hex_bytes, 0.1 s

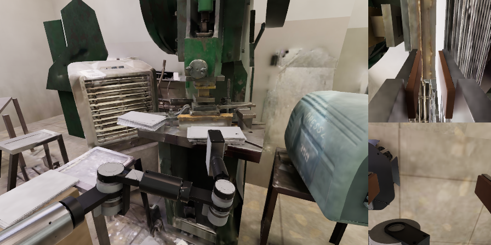R 543 203 -1, 1 100 -1, 94 -1 -33, 74. L 104 310 658, 0 -4 100, -1 100 4, 12. Base. Head 19 20. Camera 358, 0 35 94, 100 0 0

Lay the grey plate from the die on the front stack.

8008008008008008000007F07CD7D0800800800D89800800800800800
